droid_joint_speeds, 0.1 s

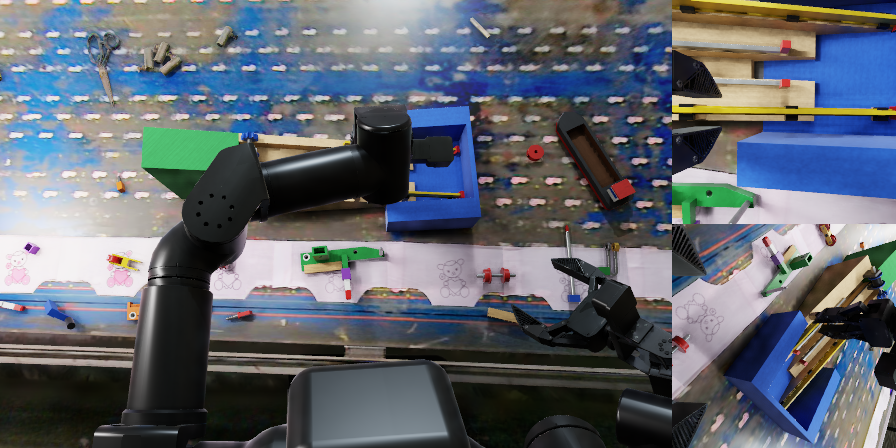R joints 44 -19 -41 -149 -7 38 68, 271 -281 198, 53 56 -64, 73 -68 0, 103. L joints -91 1 -105 -72 40 71 -48, 476 -10 103, -1 6 -100, -100 -6 1, 27. Camera 153 -7 1102, 24 7 -97, 1 -100 -7

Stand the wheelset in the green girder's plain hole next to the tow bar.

[-0.50, -0.75, 0.55, 1.51, -0.02, -1.35, 0.52, 0.17, -0.18, 0.03, 0.05, -0.13, 0.05, 0.10, -0.07, 0.74]
